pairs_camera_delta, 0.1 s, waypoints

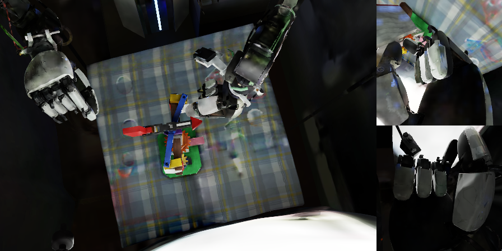R -193 -25 836, 89 39 24, -4 -46 89, 4, tips 40 89 68, 40 58 74, 22 77 8, 37 76 -6, 51 75 -20. L 7 -29 994, -66 71 22, 33 1 94, 5, tips 44 -83 64, 42 -50 66, 27 -70 9, 41 -69 -5, 55 -66 -17. Camera 1104, 0 -20 -98

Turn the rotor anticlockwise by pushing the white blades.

R: position x=+0 y=+0 z=+0 rotation rx=-0.4 ry=-0.8 rz=+0.0 grip=-2 thumb thumb_x=+0 thumb_y=+0 thumb_z=+0 index index_x=+0 index_y=+0 index_z=+0 | L: position x=-6 y=-7 z=+3 rotation rx=+0.0 ry=-0.3 rz=-1.5 grip=-3 thumb thumb_x=+0 thumb_y=+0 thumb_z=+0 index index_x=+0 index_y=+0 index_z=+0
